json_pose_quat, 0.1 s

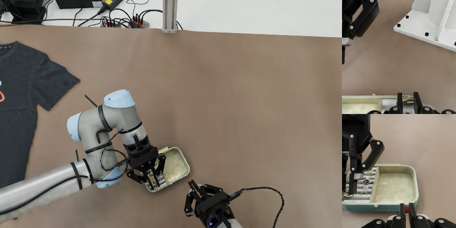R 302 -115 80, 70 39 -60, 49 -87 0, 9. L 304 7 56, -67 -36 -65, -48 88 1, 18. Camera 211 -28 844, 40 -1 -92, 3 -100 3
{"right": {"position": [0.302, -0.115, 0.080], "rotation": [0.110, -0.866, -0.227, -0.432], "gripper": 0.009}, "left": {"position": [0.304, 0.007, 0.056], "rotation": [0.404, 0.225, -0.881, 0.098], "gripper": 0.018}}

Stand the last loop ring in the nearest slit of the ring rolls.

{"right": {"rotation": [0.111, -0.866, -0.226, -0.432], "gripper": 0.000}, "left": {"position": [0.304, 0.007, 0.052], "rotation": [0.405, 0.223, -0.881, 0.099], "gripper": 0.000}}
